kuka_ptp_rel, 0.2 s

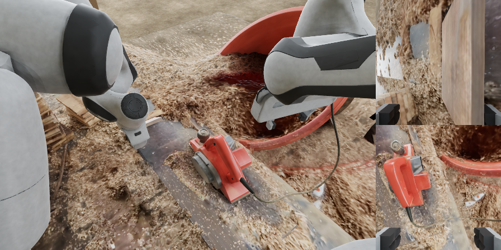R joints 4 -33 4 -157 2 124 36, 345 -221 306, 0 0 -100, 27 -96 0, 76. L joints -27 28 26 -126 109 169 -7, 560 245 102, 55 31 -78, -68 -38 -63, 78. Camera -60 25 725, 69 0 -72, -4 -100 -3

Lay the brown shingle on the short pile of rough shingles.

R: GRIP(77.9)
L: PTP_REL {A1 0.05, A2 0.01, A3 0.02, A4 0.02, A5 0.11, A6 0.05, A7 -0.06}
